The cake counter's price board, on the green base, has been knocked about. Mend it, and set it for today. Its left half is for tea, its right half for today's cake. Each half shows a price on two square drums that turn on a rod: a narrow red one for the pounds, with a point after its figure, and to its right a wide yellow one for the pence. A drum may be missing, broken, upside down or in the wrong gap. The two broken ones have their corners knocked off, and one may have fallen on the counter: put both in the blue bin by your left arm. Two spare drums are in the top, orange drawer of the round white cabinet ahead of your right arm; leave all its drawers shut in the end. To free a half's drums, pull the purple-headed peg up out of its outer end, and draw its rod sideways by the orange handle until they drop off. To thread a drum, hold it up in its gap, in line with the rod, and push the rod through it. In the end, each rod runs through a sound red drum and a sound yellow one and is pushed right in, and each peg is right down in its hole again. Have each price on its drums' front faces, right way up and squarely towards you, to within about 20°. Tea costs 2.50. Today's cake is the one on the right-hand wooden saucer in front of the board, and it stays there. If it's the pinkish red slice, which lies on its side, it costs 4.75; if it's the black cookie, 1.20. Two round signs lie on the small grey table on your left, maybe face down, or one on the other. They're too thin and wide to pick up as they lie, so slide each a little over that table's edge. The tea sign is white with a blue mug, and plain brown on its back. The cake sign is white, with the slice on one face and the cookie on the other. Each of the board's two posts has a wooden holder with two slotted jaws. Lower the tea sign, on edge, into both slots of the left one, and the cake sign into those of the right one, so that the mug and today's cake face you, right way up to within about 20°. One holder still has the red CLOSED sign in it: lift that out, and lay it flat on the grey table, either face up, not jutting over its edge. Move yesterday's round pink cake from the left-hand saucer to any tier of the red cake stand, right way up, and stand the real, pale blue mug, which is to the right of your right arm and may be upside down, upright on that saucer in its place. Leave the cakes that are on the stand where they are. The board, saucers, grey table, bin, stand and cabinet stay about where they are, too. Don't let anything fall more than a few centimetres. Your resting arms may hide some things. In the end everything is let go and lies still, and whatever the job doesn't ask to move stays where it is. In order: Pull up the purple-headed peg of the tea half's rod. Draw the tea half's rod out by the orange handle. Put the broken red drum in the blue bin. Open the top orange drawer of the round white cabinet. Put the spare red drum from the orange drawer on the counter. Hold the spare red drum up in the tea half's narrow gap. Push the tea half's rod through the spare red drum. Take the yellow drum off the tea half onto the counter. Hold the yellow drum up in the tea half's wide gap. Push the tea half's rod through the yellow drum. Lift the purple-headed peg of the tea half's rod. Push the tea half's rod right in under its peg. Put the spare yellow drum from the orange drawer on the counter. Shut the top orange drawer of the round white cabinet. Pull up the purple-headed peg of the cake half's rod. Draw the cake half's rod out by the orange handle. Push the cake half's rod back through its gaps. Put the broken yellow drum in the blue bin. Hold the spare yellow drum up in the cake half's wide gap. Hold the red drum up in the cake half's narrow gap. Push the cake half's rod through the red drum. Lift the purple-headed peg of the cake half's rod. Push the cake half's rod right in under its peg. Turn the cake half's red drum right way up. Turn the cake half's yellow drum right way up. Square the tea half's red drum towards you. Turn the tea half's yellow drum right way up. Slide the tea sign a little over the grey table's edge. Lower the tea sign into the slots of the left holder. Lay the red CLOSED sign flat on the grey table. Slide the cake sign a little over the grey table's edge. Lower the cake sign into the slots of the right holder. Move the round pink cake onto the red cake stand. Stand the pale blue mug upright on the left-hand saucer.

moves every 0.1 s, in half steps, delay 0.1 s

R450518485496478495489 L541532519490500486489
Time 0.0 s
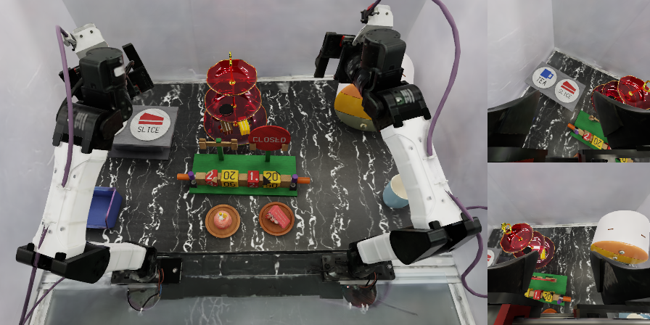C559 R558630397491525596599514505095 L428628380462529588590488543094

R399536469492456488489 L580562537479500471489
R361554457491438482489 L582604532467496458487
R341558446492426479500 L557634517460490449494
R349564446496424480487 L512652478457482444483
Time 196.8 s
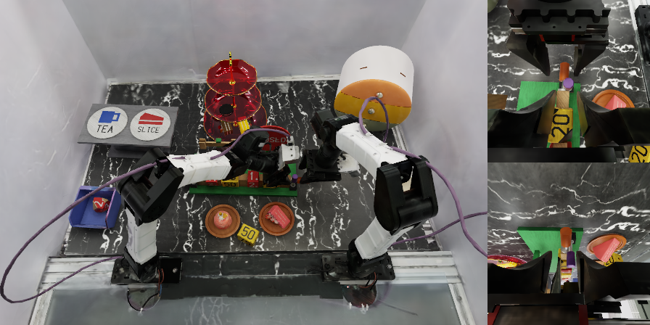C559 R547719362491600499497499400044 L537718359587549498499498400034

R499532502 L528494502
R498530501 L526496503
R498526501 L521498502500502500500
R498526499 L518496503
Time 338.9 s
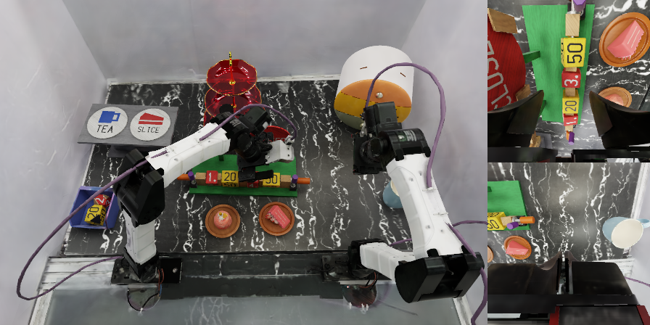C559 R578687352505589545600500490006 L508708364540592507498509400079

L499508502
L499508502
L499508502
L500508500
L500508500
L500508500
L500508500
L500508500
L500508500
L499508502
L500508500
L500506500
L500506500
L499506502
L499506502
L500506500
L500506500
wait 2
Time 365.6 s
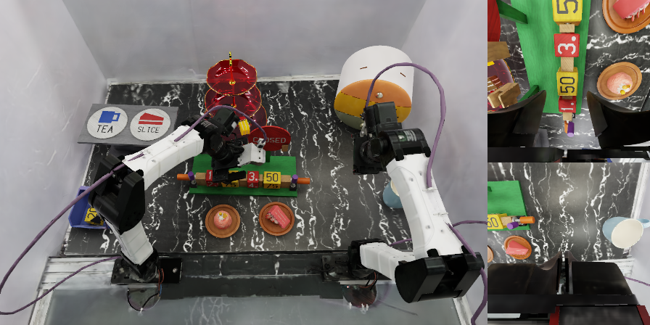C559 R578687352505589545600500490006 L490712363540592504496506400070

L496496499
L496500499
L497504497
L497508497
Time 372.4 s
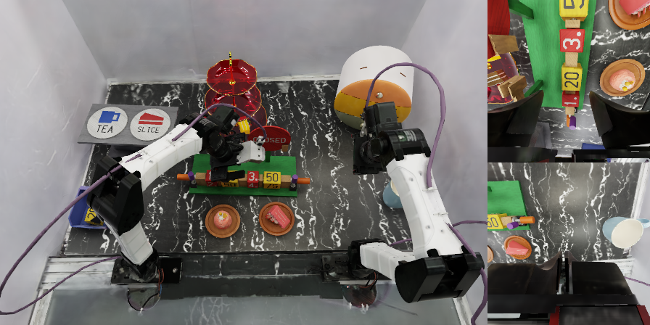C559 R578687352504589545600500490006 L489709365538592507498509400080

L502496501
hold
hold
hold
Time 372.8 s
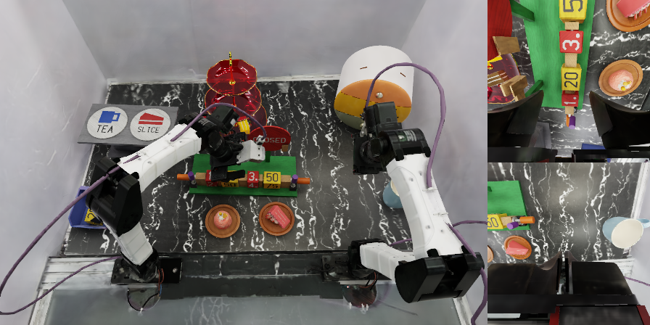C559 R578687352504589545600500490006 L489708364539592507498509400080

L472456519505482494500
L442412536507466488500
L416372549511450482500
L398354557513442480500
L394368550509442481506
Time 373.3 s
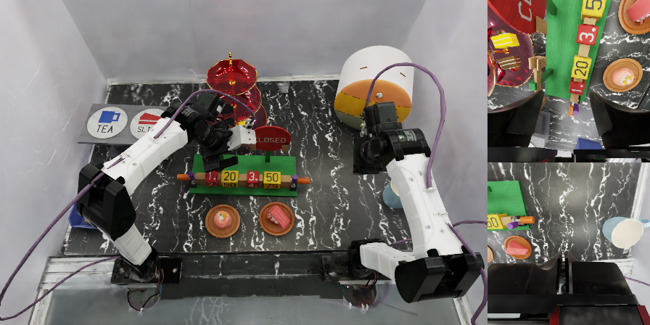C559 R578687352504589545600500490006 L480691372545586523518516403080

L394392543503442482506
L385430548499442484506
L376452553499442484500
L364476562501442483500
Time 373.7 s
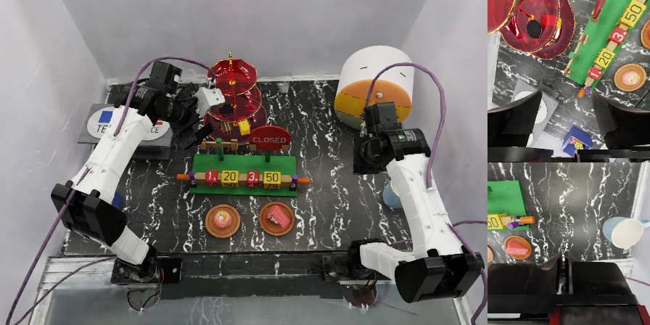C559 R578687352504589545600500490006 L465675380544580540545519412086

L357486573505444480500
L353496580508446479505
L355498594515446479505
L355506604515450481500
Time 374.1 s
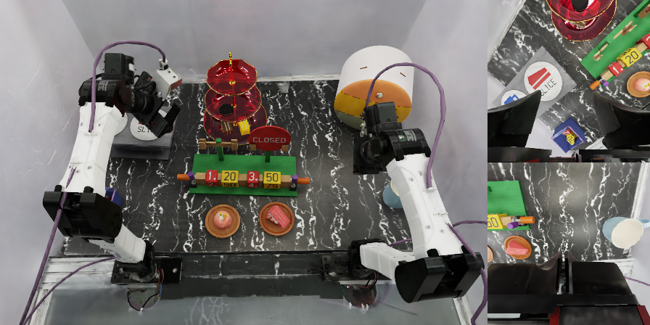C559 R578687352504589545600500490006 L437671389535575556574514434091

L356518613515454481500
L352534616512462484500
L351542612511470486500
L362550607510480491500
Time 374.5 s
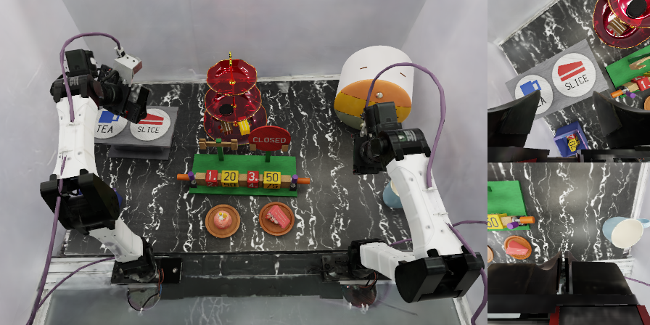C559 R578687352504589545600500490006 L415674402526570566588510454091

L373556599508488493500
L398562588505496496500
L419566580
L454566570502508499500
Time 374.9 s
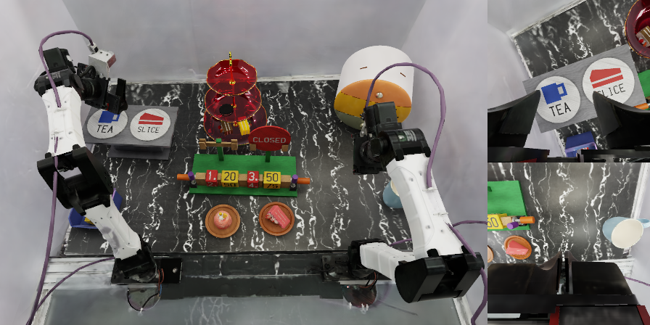C559 R578687352504589545600500490006 L398682414524569568592506461091

L480566560500510500500
L490548545500510500500
L492534529501508502500
L492522521503506503500
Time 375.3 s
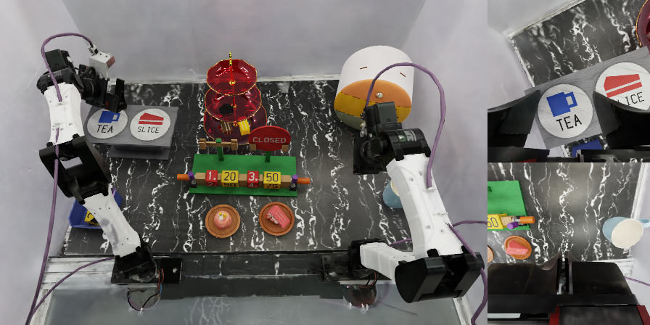C559 R578687352504589545600500490006 L396688419527569567591503459091

L492520517503504503500
L492522515
L492522515
L491524513
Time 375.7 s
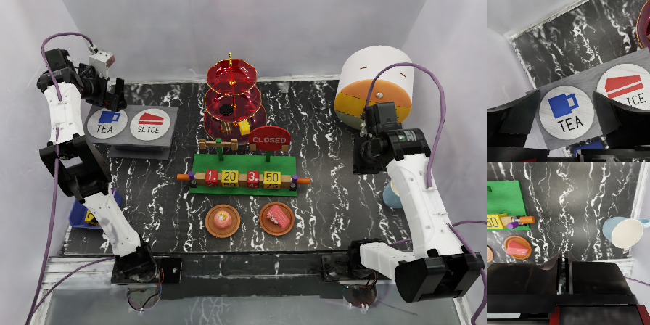C559 R578687352504589545600500490006 L396687420527569567591505459091

L495522510
L495518506
L501510502
L501508498
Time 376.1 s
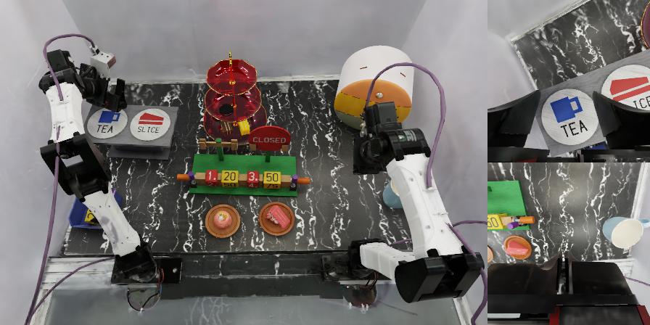C559 R578687352504589545600500490006 L395689422527568568590506457091

L503508497
L501508496
L501502496
hold
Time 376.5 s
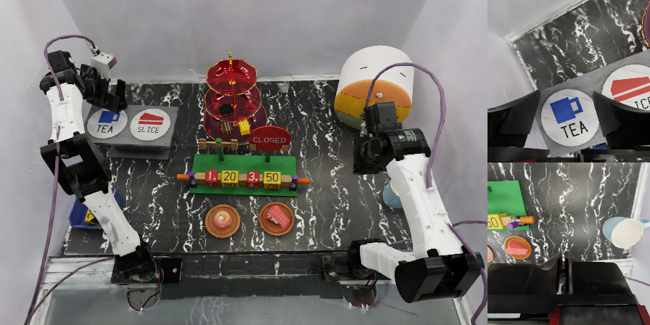C559 R578687352504589545600500490006 L395690422527569567590506457091

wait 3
L502504493498500499500
L501510489496500499500
L502514491495500497500
L502512493
L501512496496500499500
L501514498
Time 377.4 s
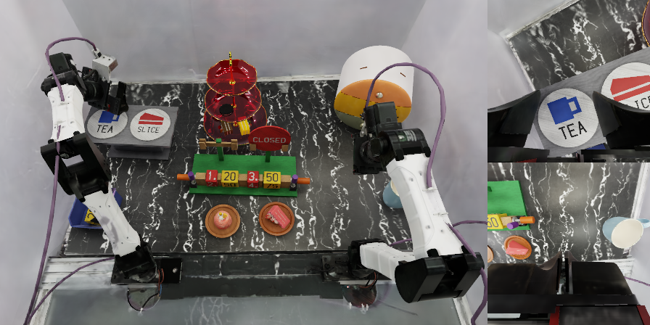C559 R578687352504589545600500490006 L396693421528570565590503457091

L500514500496500499500
L499518498
L498524499493500498500
L498524499493500498500
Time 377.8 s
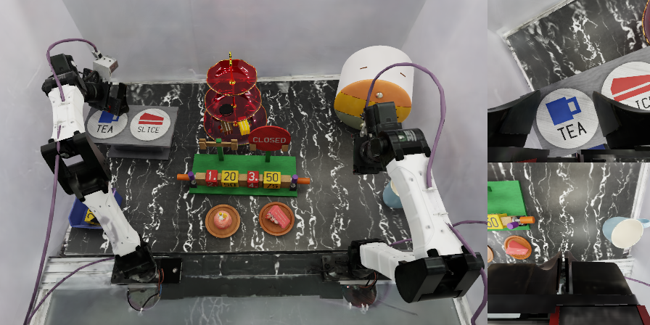C559 R578687352504589545600500490006 L396694420529571565590503457091

L498524501493500498500
L500522500493500498500
L500518500
L499516498
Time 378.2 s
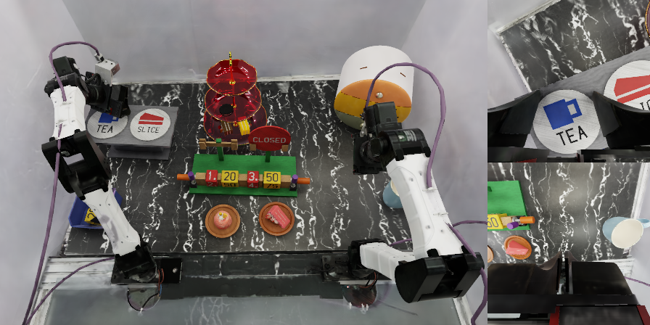C559 R578687352504589545600500490006 L396697421529572563590501457091

L499512498
L499510498
L498504501
L498504501
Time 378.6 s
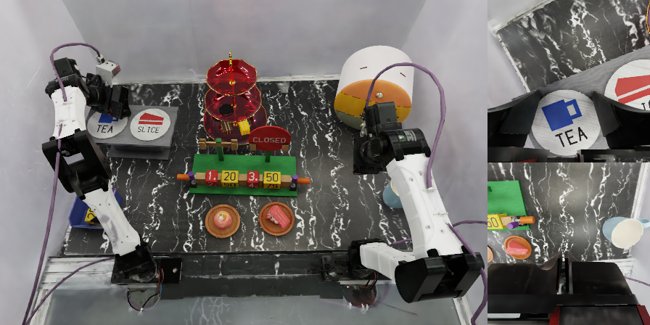C559 R578687352504589545600500490006 L396699421530572562590500457091

L498504501
L498504501
L500504500
L498504501
L498504501
L498504501
L500504500
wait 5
L500500500
hold
hold
hold
L496500493
L492500486498498499500
L489500478498496499500
L487500468498494499500
L482502459495492497500
L478502452491490498500
L475502443487488500500
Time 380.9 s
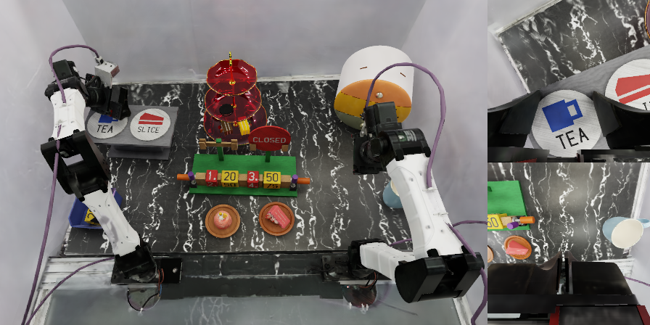C559 R578687352504589545600500490006 L396698420531570565590500456091

L473502435485486500500
L472502431484484501500
L472502433484484501500
L475502436484486501500
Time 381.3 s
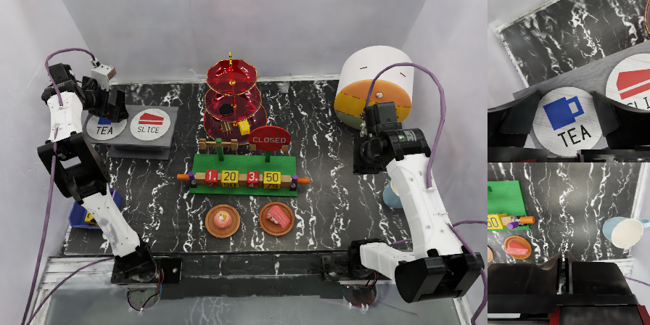C559 R578687352504589545600500490006 L394698417530569565591500458091

L476502438484486501500
L478502438484486501500
L478502438484486501500
L480502439484486501500
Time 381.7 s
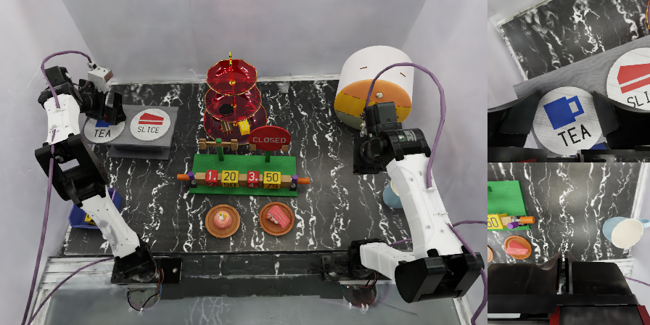C559 R578687352504589545600500490006 L392698415530569566591499459091

L482502447484486501500
L486502450484488501500
L487502454484488501500
L487502454484488501500
